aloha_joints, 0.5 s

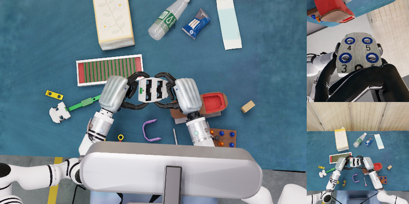R joints 24 -115 36 -91 -78 50 -20, 425 -4 188, 9 97 -21, 94 -1 35, 72, tips -28 89 128, -41 146 140, -43 79 92, -54 79 74, -68 84 61. L joints -35 -102 -20 -94 72 66 9, 417 32 210, 4 -99 -12, 93 -1 36, 75, tips 37 77 131, 52 146 138, 49 78 87, 63 78 74, 72 83 55. Camera 209 1 1117, 19 1 -98, 3 -100 0
[-0.617, -1.779, -0.343, -1.634, 1.248, 1.151, 0.163, 0.76, 0.037, 0.077, 0.131, 0.052, 0.146, 0.138, 0.049, 0.078, 0.087, 0.063, 0.078, 0.074, 0.072, 0.083, 0.055, 0.416, -2.010, 0.622, -1.588, -1.361, 0.871, -0.352, 0.71, -0.028, 0.089, 0.128, -0.041, 0.146, 0.140, -0.043, 0.079, 0.092, -0.054, 0.079, 0.074, -0.068, 0.084, 0.061]

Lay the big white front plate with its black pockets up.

[-0.616, -1.786, -0.339, -1.618, 1.263, 1.157, 0.154, 0.83, 0.037, 0.076, 0.132, 0.052, 0.145, 0.138, 0.049, 0.078, 0.087, 0.063, 0.078, 0.074, 0.072, 0.083, 0.055, 0.419, -2.008, 0.619, -1.587, -1.359, 0.875, -0.351, 0.50, -0.028, 0.089, 0.129, -0.041, 0.146, 0.140, -0.043, 0.079, 0.092, -0.054, 0.079, 0.074, -0.068, 0.084, 0.061]
